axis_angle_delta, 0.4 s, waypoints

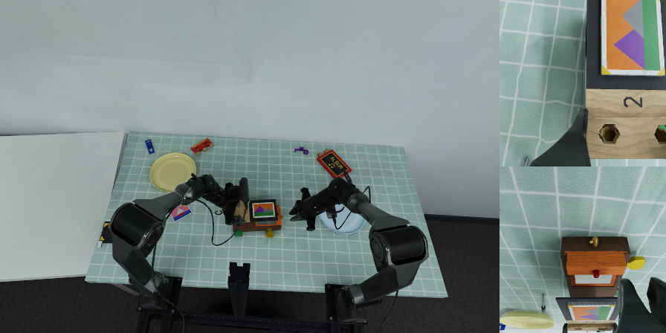R 247 -125 96, -5 49 -87, -99 -11 0, 16. L 260 58 90, 6 -51 -86, -99 -11 -1, 79. Camera -141 30 1025, 53 1 -85, 6 -100 3

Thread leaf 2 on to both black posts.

right position: 0.0 0.0 0.0; rotation: -0.79 -0.24 0.56 0.2; gripper: 1.6
left position: -0.4 0.2 -1.2; rotation: 0.69 0.66 -0.30 1.0; gripper: 6.7
